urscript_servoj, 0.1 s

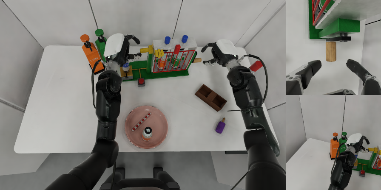R joints -38 -38 16 30 -32 -3 14, 616 -325 121, 32 29 -90, 93 9 35, 42, tips 4 117 185, 6 182 179, 0 118 110, -25 125 117, -49 124 113. L joints -37 -12 3 1 69 17 -28, 583 -2 216, 41 -67 -62, 88 10 47, 34, tips 5 123 190, 4 175 185, 10 119 114, 34 124 118, 58 125 113. Camera 151 2 717, 40 -3 -92, -2 -100 3
servoj([-0.6717, -0.6556, 0.2742, 0.5299, -0.5610, -0.0445, 0.2424]) # right
rq_move(147) # right
set_thumb([0.004, 0.117, 0.185]) # right
set_index([0.006, 0.182, 0.179]) # right
set_middle([0.000, 0.118, 0.110]) # right
set_ring([-0.025, 0.125, 0.117]) # right
set_little([-0.049, 0.124, 0.113]) # right
servoj([-0.6455, -0.2119, 0.0468, 0.0203, 1.1962, 0.2890, -0.4851]) # left
rq_move(166) # left
set_thumb([0.005, 0.123, 0.190]) # left
set_index([0.004, 0.175, 0.185]) # left
set_middle([0.010, 0.119, 0.114]) # left
set_ring([0.034, 0.124, 0.118]) # left
set_little([0.058, 0.125, 0.113]) # left

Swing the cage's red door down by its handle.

servoj([-0.6756, -0.6565, 0.2758, 0.5292, -0.5561, -0.0329, 0.2628]) # right
rq_move(129) # right
set_thumb([0.004, 0.118, 0.185]) # right
rq_move(147) # left
